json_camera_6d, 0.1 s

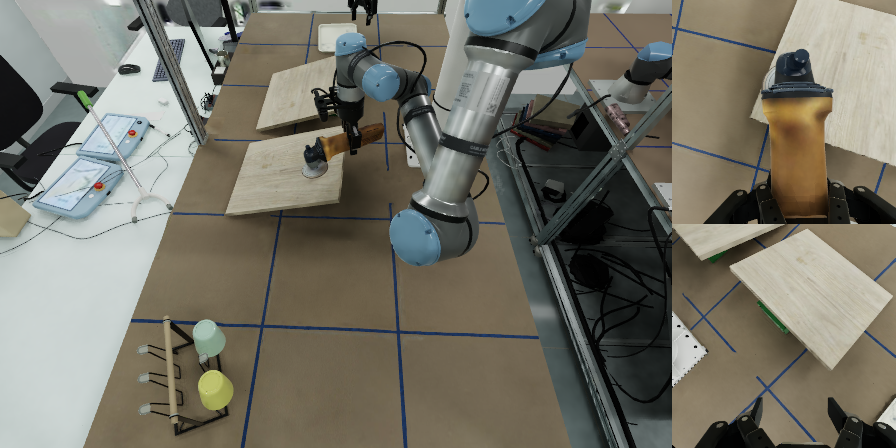R 106 -860 1462, -4 70 71, -67 -55 50, 83. L 46 -242 1069, 4 62 79, -24 -76 61, 54. Camera 1000, -1 -57 -82
{"right": {"position": [0.106, -0.860, 1.462], "rotation": [-0.741, 0.458, -0.491, -0.670, -0.548, 0.500], "gripper": 0.083}, "left": {"position": [0.046, -0.242, 1.069], "rotation": [-0.970, 0.213, -0.119, -0.241, -0.757, 0.608], "gripper": 0.054}}

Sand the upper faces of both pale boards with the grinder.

{"right": {"position": [0.106, -0.860, 1.462], "rotation": [-0.741, 0.458, -0.491, -0.670, -0.548, 0.501], "gripper": 0.083}, "left": {"position": [0.041, -0.223, 1.057], "rotation": [-0.987, 0.150, -0.050, -0.150, -0.784, 0.602], "gripper": 0.015}}
